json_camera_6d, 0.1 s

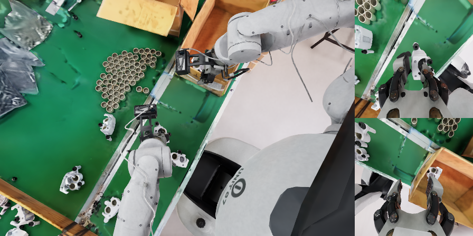R 75 -152 778, -37 17 91, -1 -98 18, 66. L -77 50 805, -5 -26 96, 99 -11 2, 16. Camera 926, 0 -20 -98
{"right": {"position": [0.075, -0.152, 0.778], "rotation": [-0.931, -0.053, -0.362, -0.015, -0.983, 0.181], "gripper": 0.066}, "left": {"position": [-0.077, 0.050, 0.805], "rotation": [-0.097, -0.959, -0.267, 0.994, -0.106, 0.019], "gripper": 0.016}}

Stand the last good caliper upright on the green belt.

{"right": {"position": [0.063, -0.116, 0.779], "rotation": [-0.922, 0.073, -0.381, -0.153, -0.971, 0.184], "gripper": 0.072}, "left": {"position": [-0.110, 0.063, 0.800], "rotation": [-0.119, -0.956, -0.268, 0.991, -0.130, 0.025], "gripper": 0.000}}
